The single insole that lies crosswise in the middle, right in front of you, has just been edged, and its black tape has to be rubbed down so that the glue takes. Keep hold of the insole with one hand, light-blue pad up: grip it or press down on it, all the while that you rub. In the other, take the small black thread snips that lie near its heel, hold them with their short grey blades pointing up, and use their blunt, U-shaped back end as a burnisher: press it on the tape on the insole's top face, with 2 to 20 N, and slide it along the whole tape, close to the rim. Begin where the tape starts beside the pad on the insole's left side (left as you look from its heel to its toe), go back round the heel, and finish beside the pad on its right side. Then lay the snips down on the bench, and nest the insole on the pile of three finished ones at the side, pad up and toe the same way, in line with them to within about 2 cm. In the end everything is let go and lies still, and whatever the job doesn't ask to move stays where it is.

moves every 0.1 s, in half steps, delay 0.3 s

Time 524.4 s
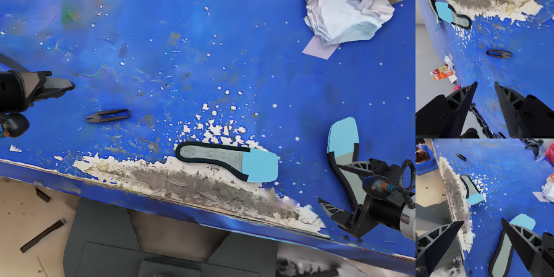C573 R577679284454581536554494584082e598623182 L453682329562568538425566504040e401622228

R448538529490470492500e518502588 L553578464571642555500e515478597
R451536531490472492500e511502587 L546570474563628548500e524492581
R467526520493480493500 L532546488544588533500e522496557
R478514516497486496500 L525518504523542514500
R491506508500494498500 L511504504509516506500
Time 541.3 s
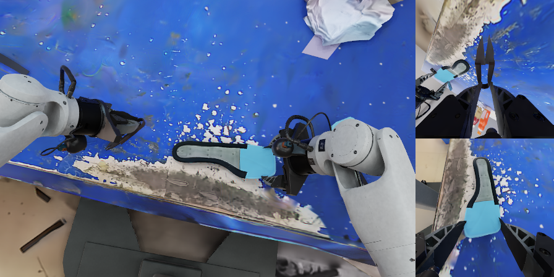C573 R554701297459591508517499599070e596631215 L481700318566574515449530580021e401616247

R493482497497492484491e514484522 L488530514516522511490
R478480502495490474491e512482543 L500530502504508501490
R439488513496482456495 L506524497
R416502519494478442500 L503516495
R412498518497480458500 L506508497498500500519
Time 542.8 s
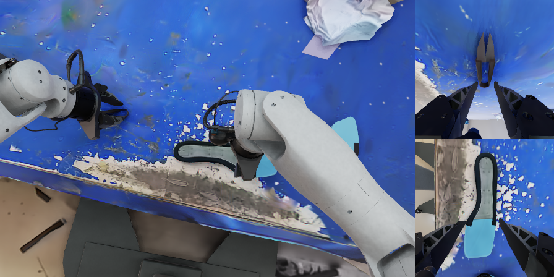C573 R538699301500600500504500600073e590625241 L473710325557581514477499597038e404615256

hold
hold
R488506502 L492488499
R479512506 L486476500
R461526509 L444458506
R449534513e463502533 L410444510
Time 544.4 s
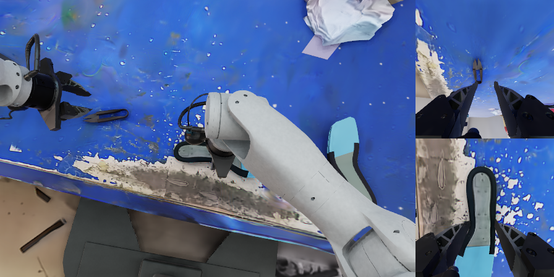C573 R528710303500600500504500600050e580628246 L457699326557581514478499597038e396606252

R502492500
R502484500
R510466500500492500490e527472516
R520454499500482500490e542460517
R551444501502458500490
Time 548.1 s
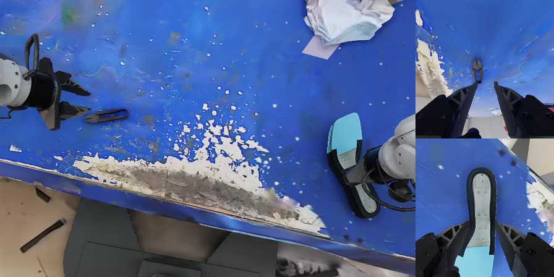C573 R607704291501600499407500462049e618584234 L456699326557581514478499597038e396605252

R497502496500500498520
R497502496498500500517
R495502495
hold
hold
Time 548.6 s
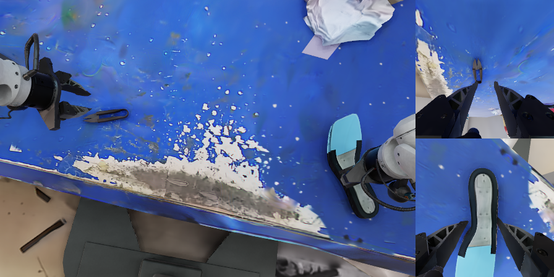C573 R607704290500600498407500462068e617583236 L456699326557581514478499597038e396605252

hold
R500490500
R500478500
R500444502
R498416502
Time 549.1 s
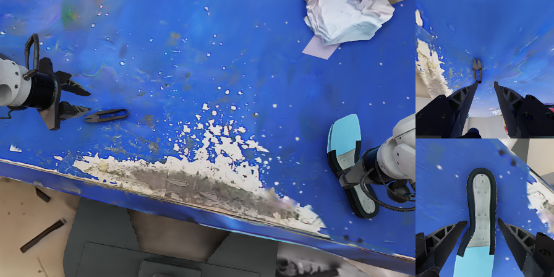C573 R607704290501600498407500462069e618582235 L456699326557581514478499597038e396605252

R497422509
R495440509
R499468504e501474496
R499490504e499482504
hold
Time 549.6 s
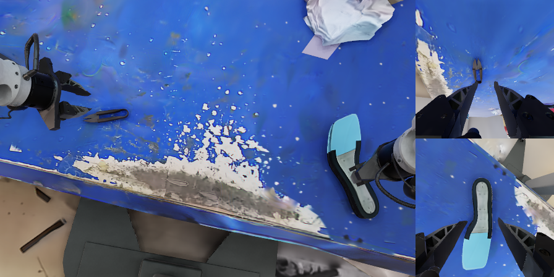C573 R607688290501600497407500463069e620577230 L456699326557581514478499597038e396605252

hold
hold
hold
hold
hold
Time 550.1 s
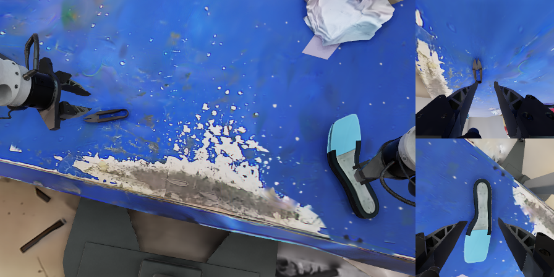C573 R607687290501600498407500463069e620574229 L456699326557581514478499597038e396605252

hold
hold
hold
hold
hold
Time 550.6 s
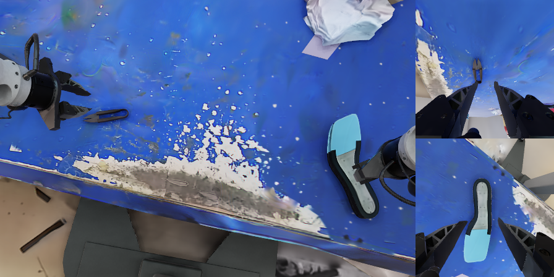C573 R607687290501600498407500463069e620574229 L456699326557581514478499597038e396605252

hold
hold
hold
hold
hold
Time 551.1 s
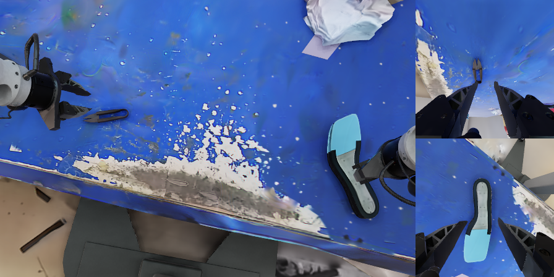C573 R607687290501600498407500463069e620574229 L456699326557581514478499597038e396605252

done
